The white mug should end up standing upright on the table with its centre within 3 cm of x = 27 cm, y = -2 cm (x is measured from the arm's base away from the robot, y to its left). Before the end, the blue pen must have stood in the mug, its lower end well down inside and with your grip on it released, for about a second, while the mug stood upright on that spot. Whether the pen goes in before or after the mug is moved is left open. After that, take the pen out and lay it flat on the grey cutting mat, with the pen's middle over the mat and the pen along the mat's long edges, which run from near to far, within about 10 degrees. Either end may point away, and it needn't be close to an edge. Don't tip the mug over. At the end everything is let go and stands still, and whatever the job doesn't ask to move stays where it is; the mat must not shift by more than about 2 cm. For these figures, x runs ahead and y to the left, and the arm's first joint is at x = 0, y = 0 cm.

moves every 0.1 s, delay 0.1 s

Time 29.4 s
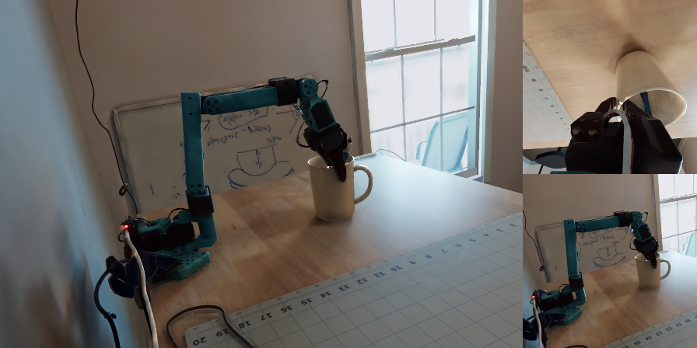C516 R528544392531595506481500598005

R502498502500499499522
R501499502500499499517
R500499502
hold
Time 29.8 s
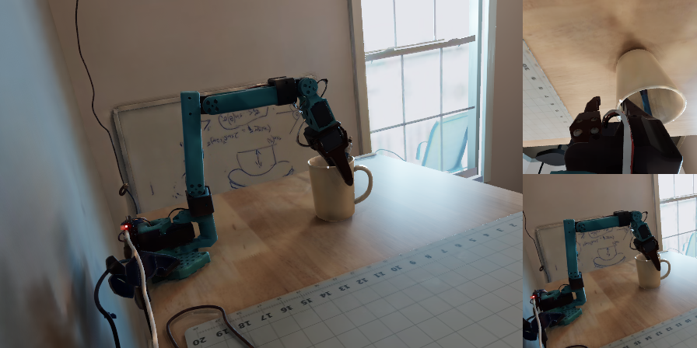C516 R528544392532594506481500598025

hold
hold
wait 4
R500494501501500498500
R499488503501499496500
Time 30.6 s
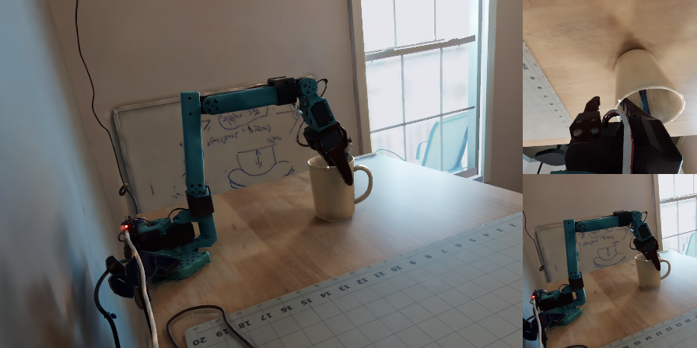C516 R528543393533594507480500598026

R499478504502498490500
R498472503503499487500
R498476504504499484500
R499483506505498482500
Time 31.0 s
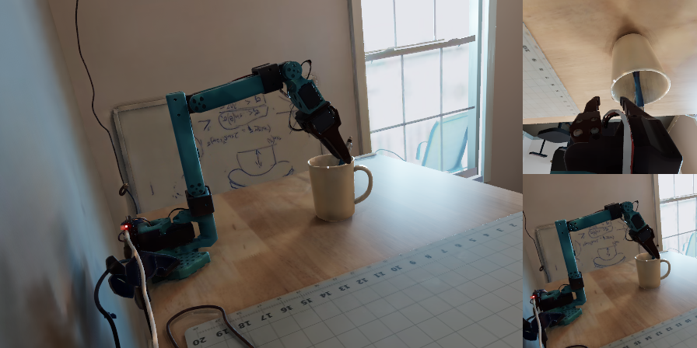C516 R528534394548587511478500597026

R499492509505497483500
R500498511505496483500
R499501512506495484500
R498501511505496485500
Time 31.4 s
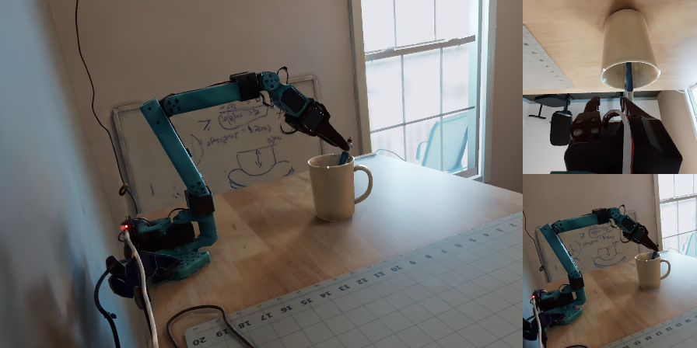C516 R529531398568571520472500596026

R498501507504498491500
R499501506503498493500
R500500506504498491500
R499501507504498491500
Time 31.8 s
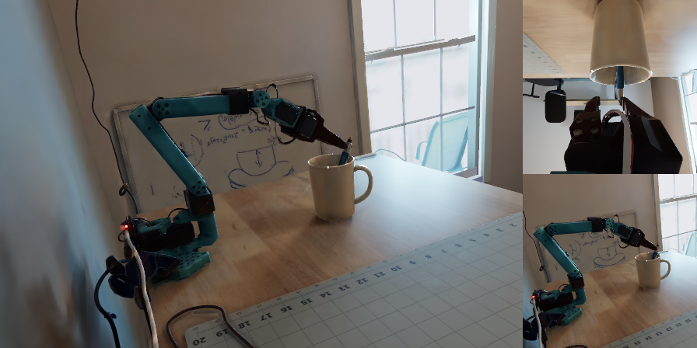C516 R529531402577558527468500595026

R499501505503498494500
R499501505503499494500
R499500507504498492500
R498501504503499496500
